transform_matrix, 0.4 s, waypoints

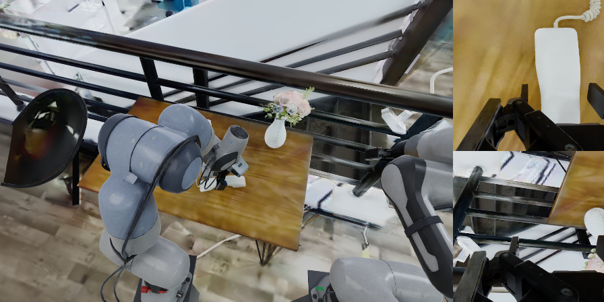R 345 -355 399, 47 2 -88, -1 100 1, 88. L 389 180 42, -9 26 -96, 97 25 -2, 69. Camera -140 74 1064, 56 6 -82, 12 -99 0
right matrix: -0.882 -0.014 0.470 0.345 -0.007 1.000 0.016 -0.355 -0.470 0.011 -0.882 0.399; gripper: 0.088
left matrix: -0.241 0.967 -0.085 0.389 0.933 0.255 0.256 0.180 0.269 -0.018 -0.963 0.042; gripper: 0.069

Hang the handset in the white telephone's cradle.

right matrix: -0.882 -0.014 0.470 0.345 -0.007 1.000 0.016 -0.355 -0.471 0.011 -0.882 0.399
left matrix: -0.235 0.969 -0.078 0.392 0.937 0.247 0.246 0.180 0.258 -0.016 -0.966 0.036; gripper: 0.070
